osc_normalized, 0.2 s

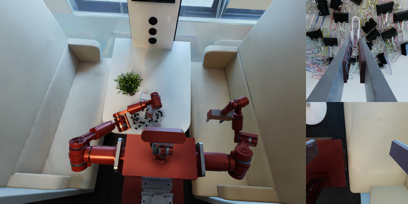R 331 -419 90, 4 0 -100, -2 -100 0, 94. L 385 36 38, 1 -1 -100, 96 -30 1, 9. Camera -105 40 1201, 46 0 -89, 5 -100 2

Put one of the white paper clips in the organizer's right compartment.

[0.000, 0.000, 0.000, 0.000, 0.000, 0.000, -1.00, 0.200, -0.015, 0.109, -0.080, -0.097, 0.060, 1.00]
